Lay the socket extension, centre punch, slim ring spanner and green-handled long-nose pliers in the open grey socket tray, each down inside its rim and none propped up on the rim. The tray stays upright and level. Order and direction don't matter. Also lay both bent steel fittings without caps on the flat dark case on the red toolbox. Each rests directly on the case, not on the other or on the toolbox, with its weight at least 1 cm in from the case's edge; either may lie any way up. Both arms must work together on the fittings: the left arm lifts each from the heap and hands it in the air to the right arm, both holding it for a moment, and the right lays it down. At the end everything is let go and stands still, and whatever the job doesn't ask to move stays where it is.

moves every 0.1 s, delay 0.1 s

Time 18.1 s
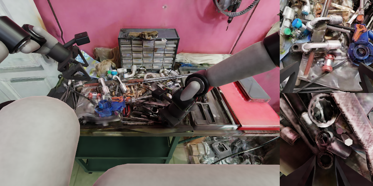C545 R527621326479597512575508566029e577508291 L451581357554582519533500406090e407549261

R501501500499500500472e495497500
R501501500500500500476
R501501499500500500476
R501501499500500500476
R502495499
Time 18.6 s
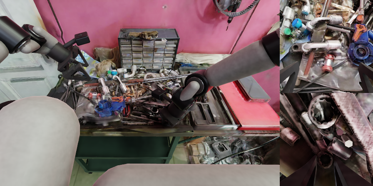C545 R527622326478597511574509566025e576506291 L451581357554582519533500406090e407549261

R502490498
R504469497
R506449497
R502460501
R500485501
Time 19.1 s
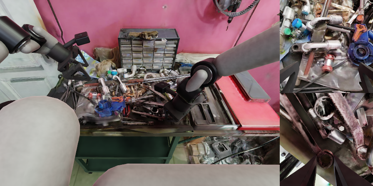C545 R529609326479597512574508566025e578500285 L451581357554582519533500406090e407549261

R500501496
R500502495
R499500496
R499500496
R498500496
R498500496
R499500496
R499500496
R499500496
R499500496
R499500496
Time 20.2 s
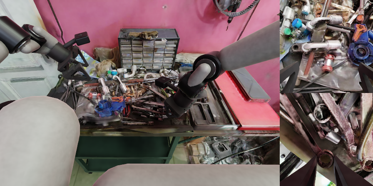C545 R529607326479597513575507566025e578497283 L451581357554582519533500406090e407549261

R499500497
hold
hold
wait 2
R514483507498500502490
R529466514497500503490
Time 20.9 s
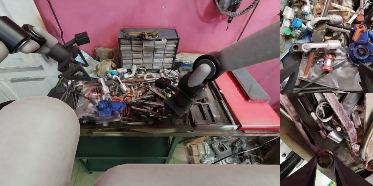C545 R529607323477597507574513566025e580496281 L451581357554582519533500406090e407549261

R540460527500503502490
R541463535503506501490
R536478531502507500490e515500490
R532487530501508500490e512506498
R528493528501508500490
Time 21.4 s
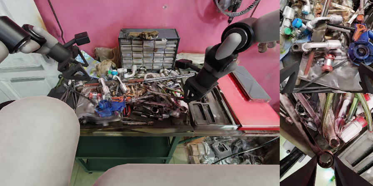C545 R546592336474596510579515560025e585493274 L451581357554582519533500406090e407549261

R530499525501509498490
R529501528501511498490
R528501531501511498490
R516500520501507499490
R516501519501507498490
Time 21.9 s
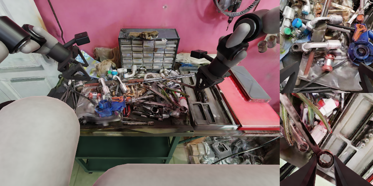C545 R559593347479597514587513547025e586496277 L451581357554582519533500406090e407549261

R521501524501510498490
R528501532502512498490
R519500520501507498490
R519502519501507498490
R520502524501509498490e500514513
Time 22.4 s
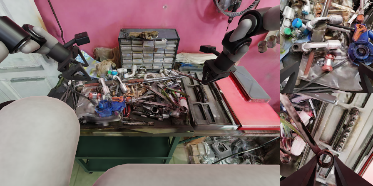C545 R568594357482597516593512534025e585501282 L451581357554582519533500406090e407549261

R527502531502512498490e499518516
R521503518500507498490
R521509516500507497490
R521511522501509497490
R518510521501508498490
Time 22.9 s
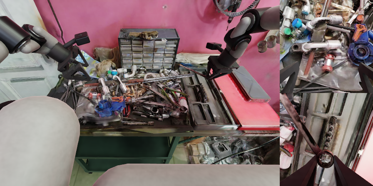C545 R578596369487597521598510519025e584508288 L451581357554582519533500406090e407549261

R517519515500507498490
R514527514500507498490
R509522509500505498490
R507524506501503498490
R506528507502503499490
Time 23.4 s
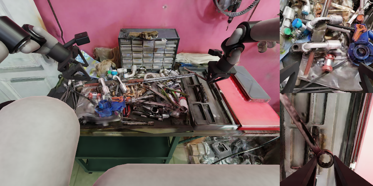C545 R583607372489597520599509509025e582517295 L451581357554582519533500406090e407549261

R507525507501504499490
R505523501
R503516503e503512503
R504510505502500498490e504508501
R505508502
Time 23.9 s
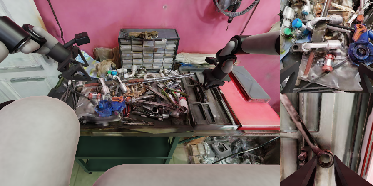C545 R583617374489597521599510506025e581524297 L451581357554582519533500406090e407549261

R509505500501500497514
R506502501501500497508
R507499502501500497507
R505499501
R505499501
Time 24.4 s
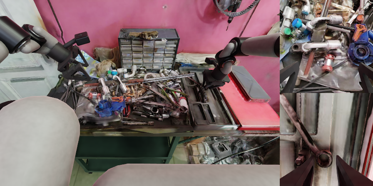C545 R584618374490597521599509505033e581525297 L451581357554582519533500406090e407549261

R505499501
R505487502501492499500
R505475502501484500500
R496459497501481501500
R489452492501481500500
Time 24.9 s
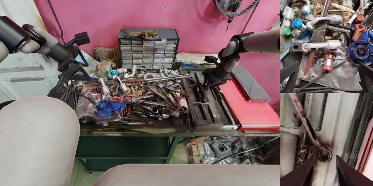C545 R583611373485597519597510523033e582520295 L451581357554582519533500406090e407549261

R480466485500481500493
R478481482501483500493
R482492484501488500500
R482496483501488500500
R479497482501486500500e509492490
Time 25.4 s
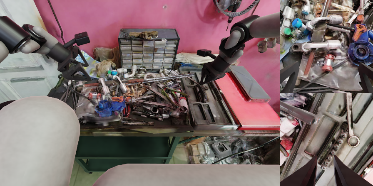C545 R571603364479597513587512548025e585509289 L451581357554582519533500406090e407549261

R478496483501487500500e508493491
R478497484501487501500
R478498482501486500500
R478497483501487500500
R476496483501486501500
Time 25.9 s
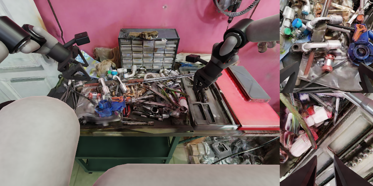C545 R558602354475596507573514567025e587505285 L451581357554582519533500406090e407549261

R476497482501485501500
R478498483501487500500
R477498483501487500500
R475498482502485501500e502497497
R475498483501486501500e502498498
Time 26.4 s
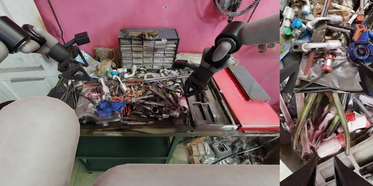C545 R547602345473596501557515581025e586502283 L451581357554582519533500406090e407549261

R474497484501486502500
R475498482501485501500
R474499481501486501500
R474498483501486501500
R473499481501485501500
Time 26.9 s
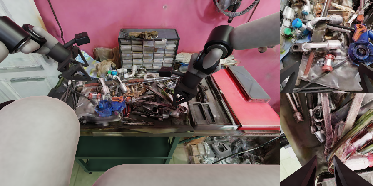C545 R534602336470595494536517592025e585501283 L451581357554582519533500406090e407549261

R475499482501486501500
R475505483501485501500
R476510485501485501500
R479511486500487501500e495509511
R484514491500490501500e497512512
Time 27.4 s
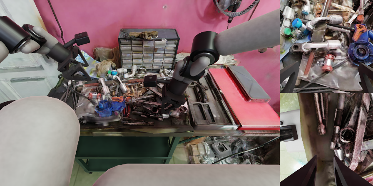C545 R520604326471595487510517598025e581501286 L451581357554582519533500406090e407549261

R489516496500493501500
R492515498500494500500
R492512499501495500500
R495510501501496500500
R496508501501496500500
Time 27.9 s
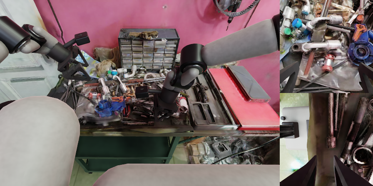C545 R515610323472594482500519598025e579506290 L451581357554582519533500406090e407549261

R498507503502497500500
R497507502501497501500
R498505503
R500505503
R500506503
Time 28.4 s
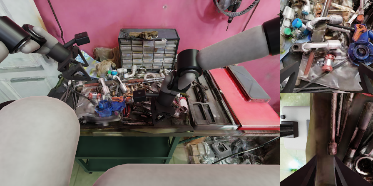C545 R514613323472594482497518598025e578508292 L451581357554582519533500406090e407549261

R500505503
R500502504
R501500505
R501500505
R501500505
R501500505
R501500505
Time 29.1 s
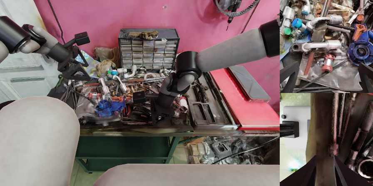C545 R514614323472594481497519598025e578508292 L451581357554582519533500406090e407549261

R501500503
hold
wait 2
R502501503501498499500
R504503504501497499500
R501506503
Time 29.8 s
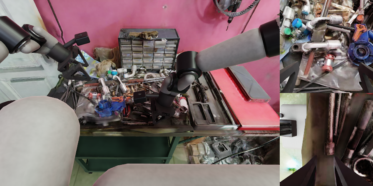C545 R515615325473595483495516599025e577509293 L451581357554582519533500406090e407549261

R498509500
R496510499
R497509500
R497507501
R498506501
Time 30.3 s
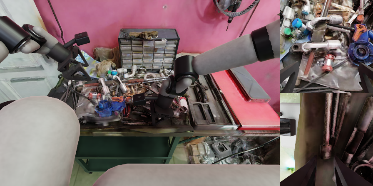C545 R514619325473595481494518598025e576512294 L451581357554582519533500406090e407549261

R498505501
R498504501
R499502501501500500475
R499501500501500500475
R500500500500500500484
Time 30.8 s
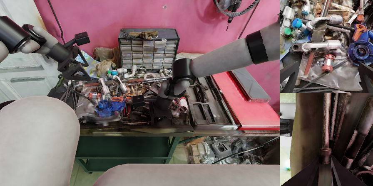C545 R513621325473595482494517598017e576513295 L451581357554582519533500406090e407549261

R500500500500500500484
R500500499500500500484
R501494500
R502488500
R505467500
R508448499
R504460501
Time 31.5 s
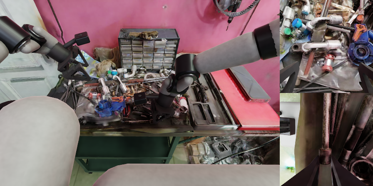C545 R516612325473595482493517598017e577509293 L451581357554582519533500406090e407549261

R501483503e507493493
R500499497e505503500
R500501494
R499498498
R499497498
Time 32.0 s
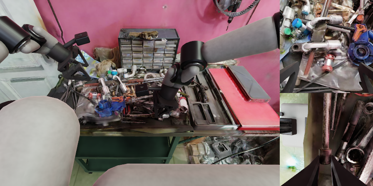C545 R516608326473595483495517598017e580505289 L451581357554582519533500406090e407549261

R499497498
R499497498
R499497499
R499497498
R499497499
R499497499
R499497500
R499497500
R513493500500504500490
R528489500501509500490
R537486502501512500490
R524492501500508500490
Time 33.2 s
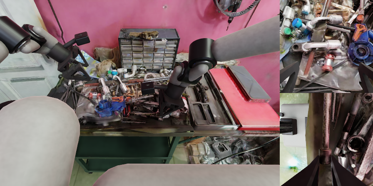C545 R523606326472595484500516599017e583503285 L451581357554582519533500406090e407549261

R522493501501508500490
R527493500501510500490
R536492501501513499490
R538495503502514499490
R535496502502513500490e521501478
